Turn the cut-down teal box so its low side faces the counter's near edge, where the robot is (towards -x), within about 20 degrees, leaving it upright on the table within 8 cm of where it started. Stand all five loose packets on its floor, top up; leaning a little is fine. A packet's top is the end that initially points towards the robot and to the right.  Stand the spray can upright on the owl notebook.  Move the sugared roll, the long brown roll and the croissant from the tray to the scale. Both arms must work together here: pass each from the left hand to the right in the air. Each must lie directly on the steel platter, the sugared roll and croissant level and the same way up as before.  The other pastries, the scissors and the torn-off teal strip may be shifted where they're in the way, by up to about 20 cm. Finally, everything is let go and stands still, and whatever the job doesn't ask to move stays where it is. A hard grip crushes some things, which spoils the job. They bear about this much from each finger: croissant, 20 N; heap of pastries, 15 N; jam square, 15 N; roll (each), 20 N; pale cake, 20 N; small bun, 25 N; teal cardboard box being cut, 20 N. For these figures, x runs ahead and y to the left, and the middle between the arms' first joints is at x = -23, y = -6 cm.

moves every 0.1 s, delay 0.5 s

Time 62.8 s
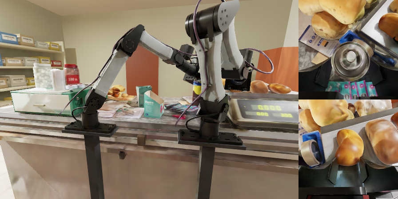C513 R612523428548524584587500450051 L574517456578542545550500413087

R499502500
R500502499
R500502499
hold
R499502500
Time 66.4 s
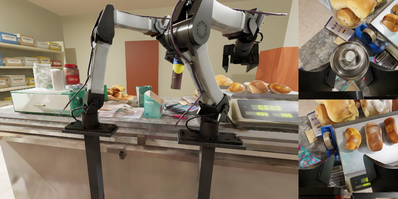C513 R601497415536546581592498461078 L539487456568551553561501420061

R434512516491470495500 L413465505509482493490
R437511518492471494500 L414466504509483494490
R440512520493473495500 L417471503509485495490
R441512522493474495500 L421475501509487496490
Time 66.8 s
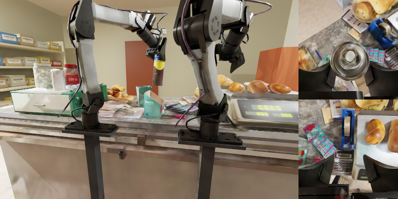C513 R580500417507563578600499492078 L510483459558551564574501432061

R441510524494474496500 L426485500509489496490
R441508526495475496500 L431493499509491497490
R441507527497474497500 L439502499510493498490
R440509527498472497500 L445503502512494499490
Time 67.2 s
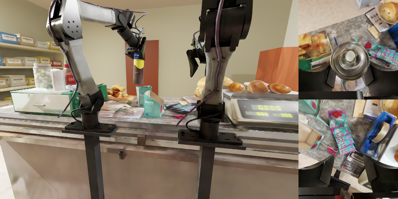C513 R555504422479571567595498532078 L479481463539550577589501454061

R444514525500469497500 L462505506515498499490
R447517523502465497500 L474505510518500500490
R450520519503462498500 L491505512520504501490
R449521517503459500500 L501504513520506502490
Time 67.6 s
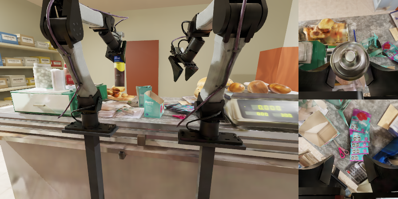C513 R536510426463579550581501558078 L453485464523552583597499474061

R463512512504469502500 L505484515521507502490
R476504507504480504500 L504467516521506502490
R488497503503490505500 L503468513516505502490
R490495503503494505500 L503468511514505502490
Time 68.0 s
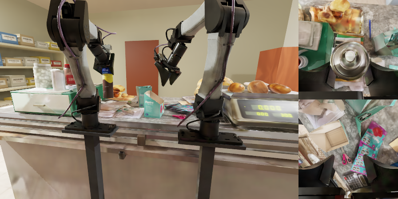C513 R519516431455584530560503580078 L434503462512557581599496488061

R490495502502495504500 L503469510513504502490
R491495502502496504500 L503469510513504502490
R492496503501497504500 L502470509513504502490
R493498502501498503500 L501472508511503502490
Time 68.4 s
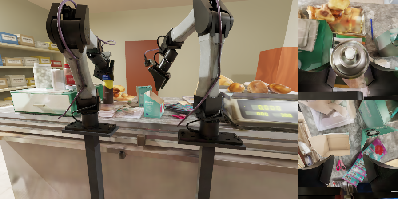C513 R509523435451586516534502594078 L433512462513553584599497487061

R495499502 L501477506509502501490
R497501502 L501484504505501501490
R498501502 L500489503503500500490
R499502502 L499492502
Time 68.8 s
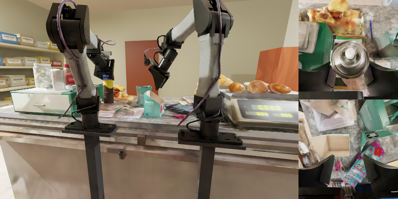C513 R508522435449585515530501595078 L434511463514551585599497485061

R500502501 L499495501
L499498500
hold
hold
